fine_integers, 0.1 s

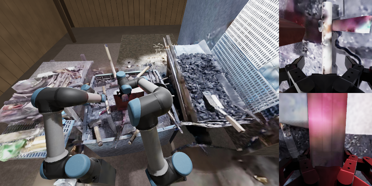R 591 83 256, 0 0 -100, 19 -98 0, 61. L 657 351 106, 12 -34 -93, -32 88 -36, 85. Camera -112 -69 1118, 66 1 -75, -2 -100 -2
59132,8276,25609,31267,3027,25,6096,65659,35063,10643,-5260,29793,-5595,8485

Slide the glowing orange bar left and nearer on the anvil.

58939,8112,25522,31227,3023,-91,8500,65668,35087,10654,-5258,29794,-5595,8499
